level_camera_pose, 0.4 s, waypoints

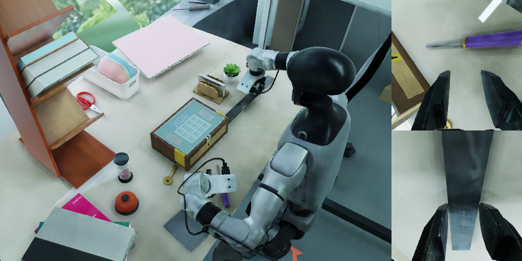R 230 992 1049, 10 99 10, -78 2 63, 33. L 53 957 598, 30 82 48, 7 49 -87, 33. Camera 1012, 0 76 65, 100 0 0
R558748512510599510422502563033 L513739400530582548507549413033

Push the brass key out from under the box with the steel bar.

R571748527524593528422501563000 L517740399525591533456541420032
